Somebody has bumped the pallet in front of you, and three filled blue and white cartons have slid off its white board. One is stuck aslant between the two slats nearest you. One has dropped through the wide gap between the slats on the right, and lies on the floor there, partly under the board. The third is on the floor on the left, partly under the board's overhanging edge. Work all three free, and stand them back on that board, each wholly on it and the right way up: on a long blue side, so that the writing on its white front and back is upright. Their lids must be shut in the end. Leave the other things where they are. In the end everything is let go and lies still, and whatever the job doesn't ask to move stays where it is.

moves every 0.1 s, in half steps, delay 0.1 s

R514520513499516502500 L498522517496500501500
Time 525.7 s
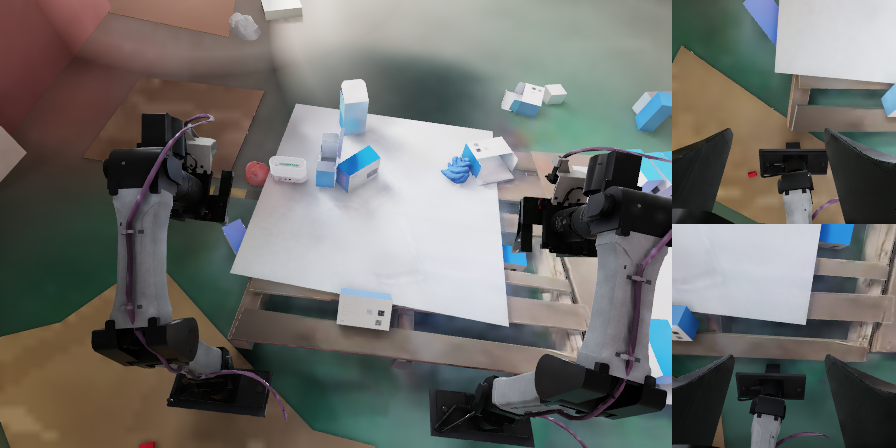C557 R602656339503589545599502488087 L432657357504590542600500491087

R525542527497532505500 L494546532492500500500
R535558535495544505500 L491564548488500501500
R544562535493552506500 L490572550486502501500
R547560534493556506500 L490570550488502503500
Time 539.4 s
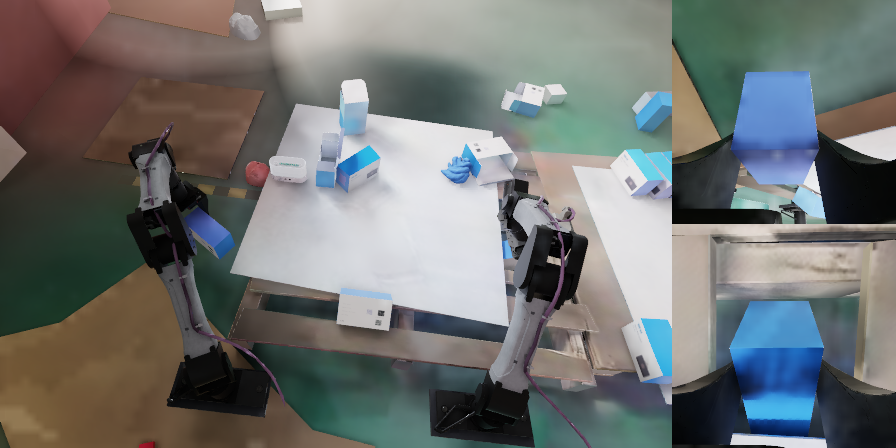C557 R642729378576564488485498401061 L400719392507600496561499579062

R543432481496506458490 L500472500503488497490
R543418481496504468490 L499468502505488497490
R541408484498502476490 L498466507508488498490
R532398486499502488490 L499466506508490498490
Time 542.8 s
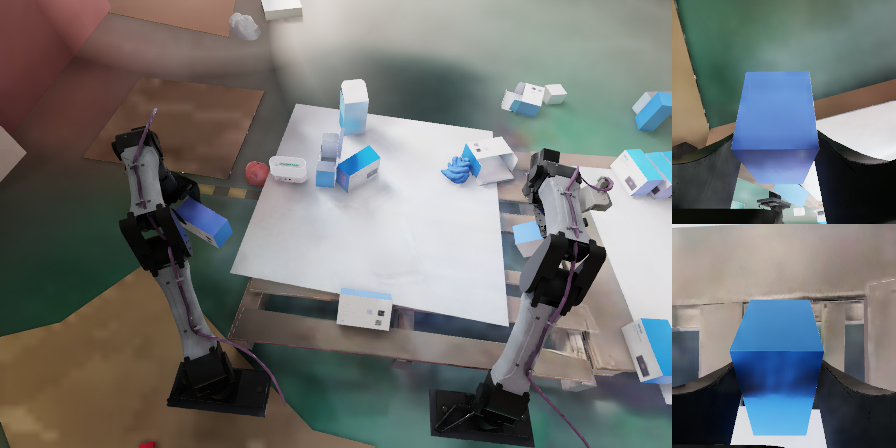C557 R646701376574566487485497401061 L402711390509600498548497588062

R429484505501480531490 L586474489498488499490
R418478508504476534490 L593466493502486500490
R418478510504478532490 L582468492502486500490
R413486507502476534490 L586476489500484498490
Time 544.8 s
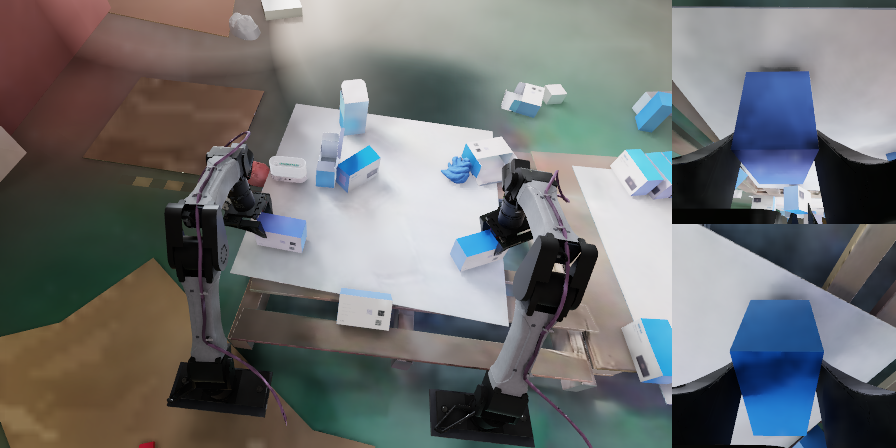C557 R607713374525597500526493404061 L452716386512599492518506598062

R460502506504492516490 L518494491
R464502505505492513490 L516498490
R465506507505492513490 L516498488
R464506503503492514490 L514502488
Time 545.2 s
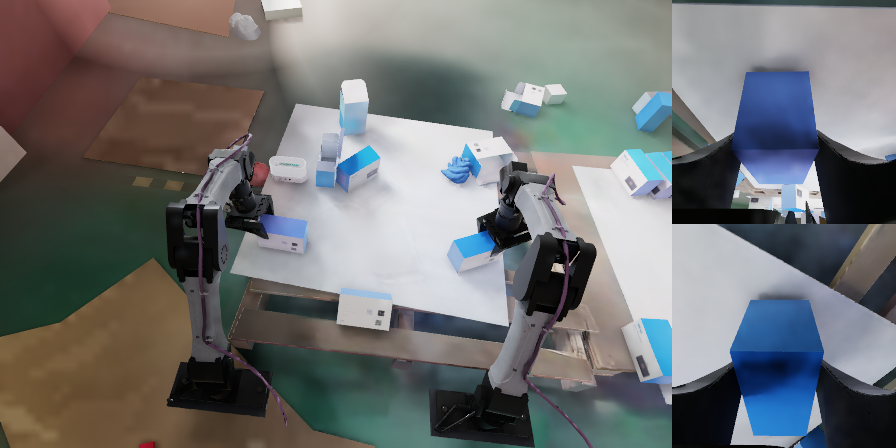C557 R607715374524597501527494404061 L453717386513599493517504598062

R464504505503494514490 L513504486
R466504502503494514490 L511502487
R466504502501494514490 L511502487
R466502502501494512490 L511502487
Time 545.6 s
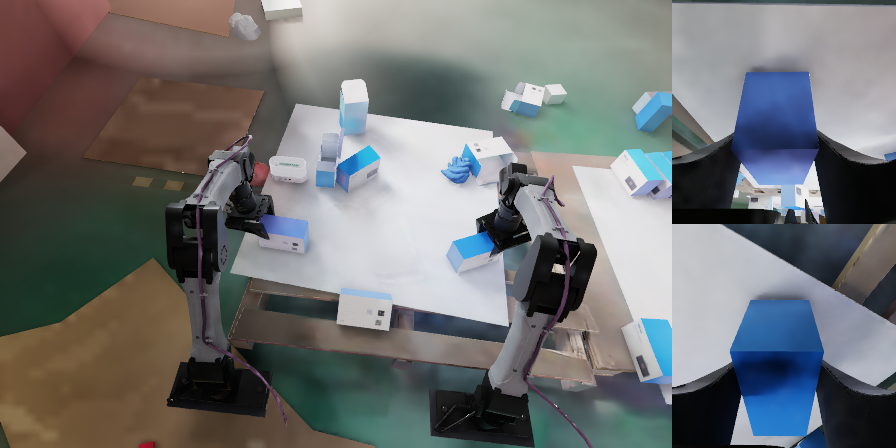C557 R607715374523597502527495404061 L453717386514599494517504598062

R466502502501494512490 L511502487
R466502502501496512490 L511502487
R466502502501496512490 L509502487
R470500503500496510490 L508502490
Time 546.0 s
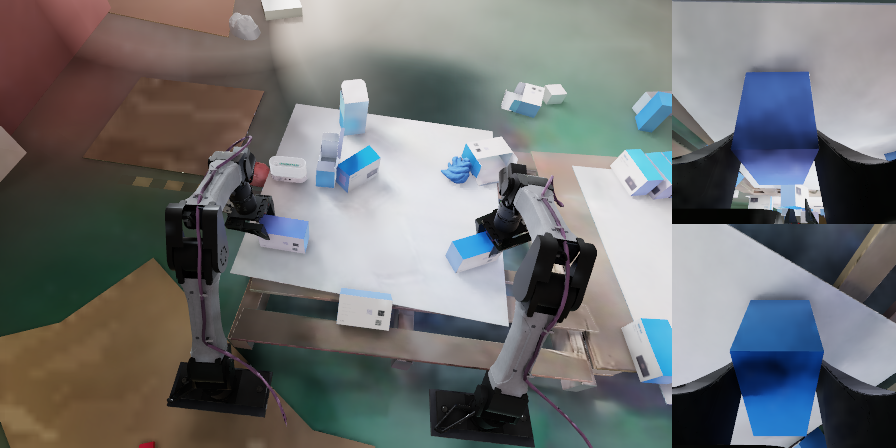C557 R605716374521598502529496404061 L454717385514599494518503598062

R480498503502498508490 L504502493
R490498502501500506490 L501502496
R494500501
hold
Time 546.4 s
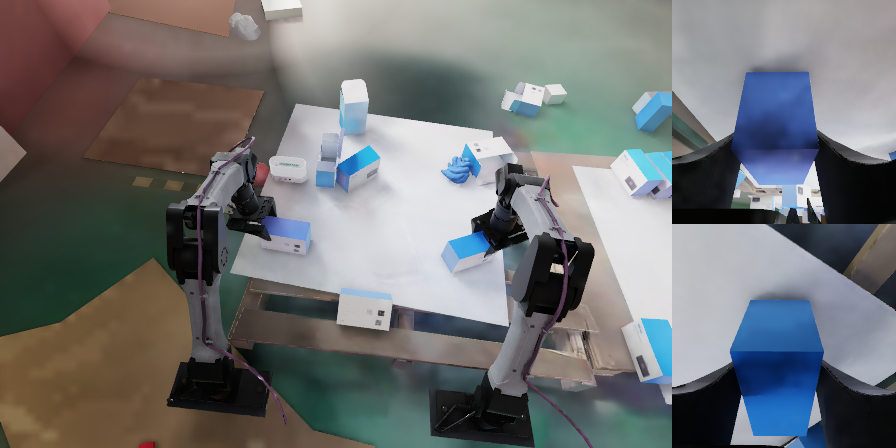C557 R603716374520598502529496405061 L454717385514599494518504598062

hold
R498498500500500502520 L500500498500500500520
R500498500500500500520 L500500498500500500520
R504500499500500498516 L498500500500500500516
R506500499 L495496505
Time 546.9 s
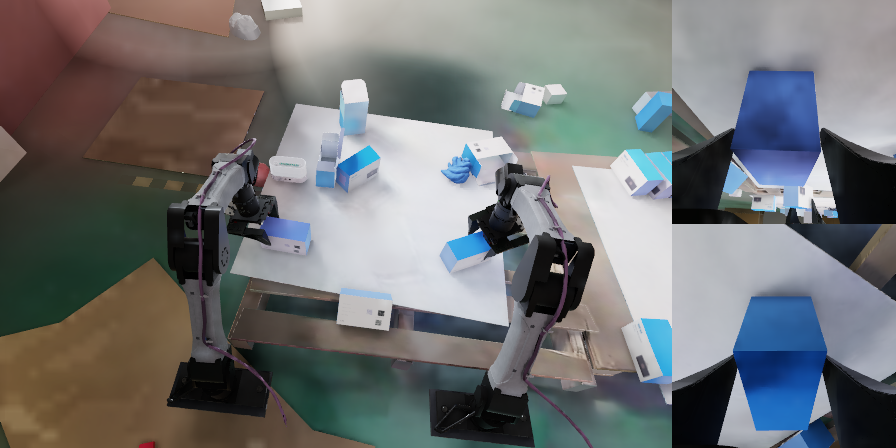C557 R602716374517599503530498405080 L455718384514599493519505598081

R506500499 L495496505
R506500499 L495496505
R506500499 L495496505
R506480499499500496506 L495480505502498500506
R506460499499500496506 L497462505502498500506
R505442505 L498448509
R508432515507500496500 L499438515506500501500
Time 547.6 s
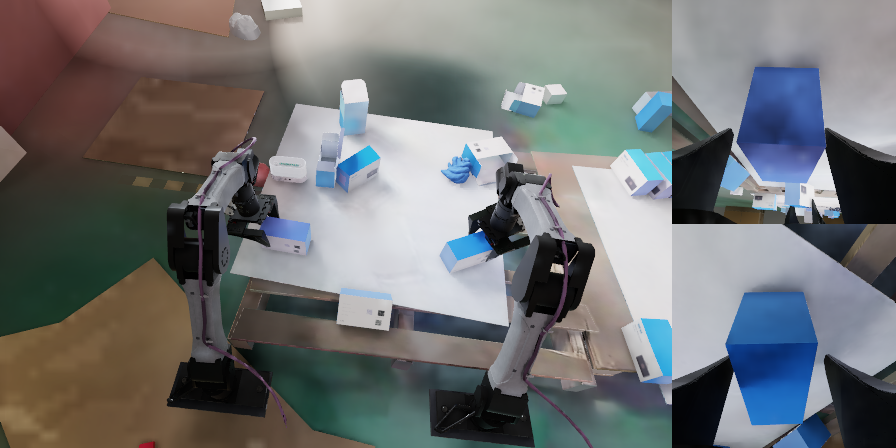C557 R602712373517599500530495405086 L455715383513599491519507598086

R498438509505492497500 L499434511510500500500
R488444501503486495500 L496432509512498499500
R472454488499472494500 L494424493522498497500
R460460481498462490500 L493416481532500494500
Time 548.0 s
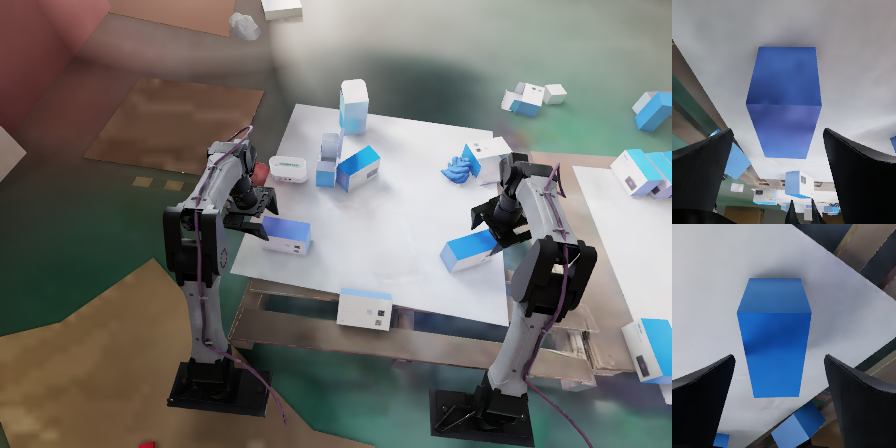C557 R599704372518598501537494407086 L455704382514599497519500598086

R470470487498466492500 L494434475526500496500
R472476478496464491500 L490442467523500494500
R471486468490462492500 L489452464525500492500
R478492468490468492500 L489462466519500493500
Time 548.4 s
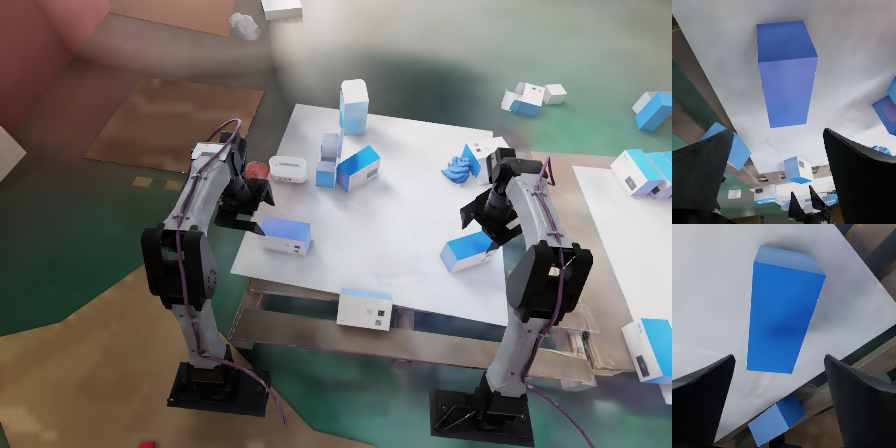C557 R592700369521598503553492416086 L454692377516598514518483597086

R467492467489462490500 L495472479513500495500
R464492462487456489500 L499492494
R456496455485450489500 L498512499
R454496456485448489500 L498514500
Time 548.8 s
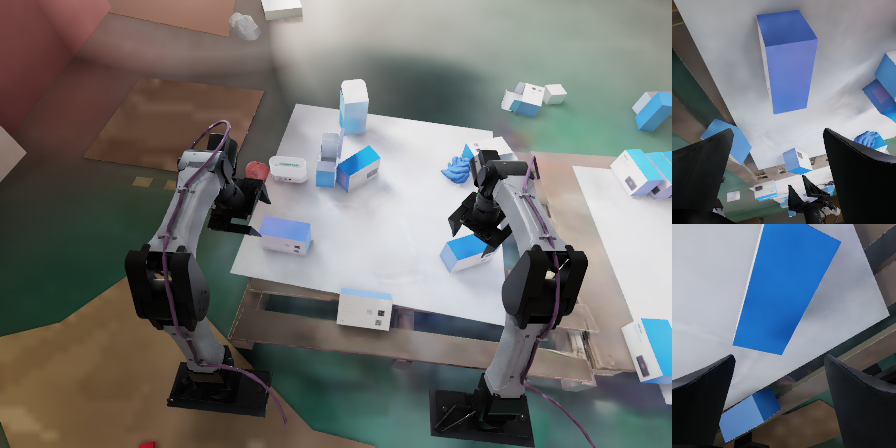C557 R585699365523597503568486428086 L453689375517597519518478596086

R456502455485448489500 L496512501
R458506457485448487500 L496512501
R458510457486448487500 L498510500
R459512459486448487500 L498508500
